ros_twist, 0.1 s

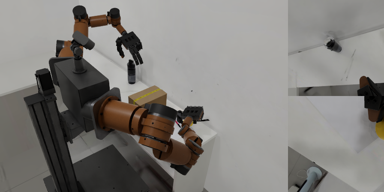R 607 -194 39, 1 -1 -100, -99 11 -1, 38, tips -92 -70 152, -114 -134 145, -74 -134 147, -37 -90 43, -19 -109 35. L 489 415 374, 4 23 -97, 55 -82 -17, 151, tips -93 48 166, -183 207 115, -159 231 112, -37 90 42, -19 109 35. Camera -448 -1066 1190, 49 67 -56, 81 -59 0

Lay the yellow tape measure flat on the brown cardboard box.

right_twist: {linear: {x: -0.020, y: 0.036, z: 0.173}, angular: {x: 0.00, y: 0.00, z: 0.00}}
right_gripper: {position: 0.035}
right_thumb: {thumb_x: 0.000, thumb_y: 0.000, thumb_z: 0.000}
right_index: {index_x: 0.000, index_y: 0.000, index_z: 0.000}
right_middle: {middle_x: 0.000, middle_y: 0.000, middle_z: 0.000}
right_ring: {ring_x: 0.000, ring_y: 0.000, ring_z: 0.000}
right_little: {little_x: 0.000, little_y: 0.000, little_z: 0.000}
left_twist: {linear: {x: 0.000, y: 0.000, z: 0.000}, angular: {x: 0.00, y: 0.00, z: 0.00}}
left_gripper: {position: 0.150}
left_thumb: {thumb_x: 0.000, thumb_y: 0.000, thumb_z: 0.000}
left_index: {index_x: 0.000, index_y: 0.000, index_z: 0.000}
left_middle: {middle_x: 0.000, middle_y: 0.000, middle_z: 0.000}
left_ring: {ring_x: 0.000, ring_y: 0.000, ring_z: 0.000}
left_little: {little_x: 0.000, little_y: 0.000, little_z: 0.000}
